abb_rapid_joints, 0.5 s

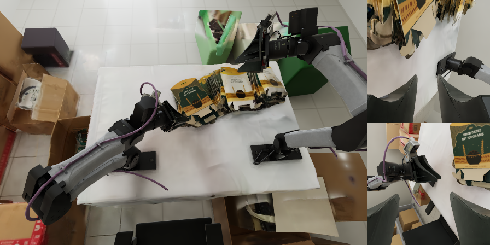R joints 10 73 70 -42 -56 32, 250 -113 288, 25 88 -40, 21 -45 -87, 70. L joints -44 34 13 -8 13 -73, 129 86 113, 45 -75 -48, 10 -49 87, 28. Camera -176 132 776, 41 -7 -91, -8 -100 4
T_ROB_R: MoveAbsJ [9.9,73.3,69.9,-41.7,-56.0,31.6], vmax, fine, tool0;
T_ROB_R: g_MoveTo 70.2;
T_ROB_L: MoveAbsJ [-44.0,34.1,12.5,-7.5,13.2,-73.2], vmax, fine, tool0;
T_ROB_L: g_MoveTo 27.6;

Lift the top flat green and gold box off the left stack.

T_ROB_R: g_MoveTo 70.3;
T_ROB_L: MoveAbsJ [-45.8,32.4,9.9,-8.8,8.5,-73.5], vmax, fine, tool0;
T_ROB_L: g_MoveTo 28.0;
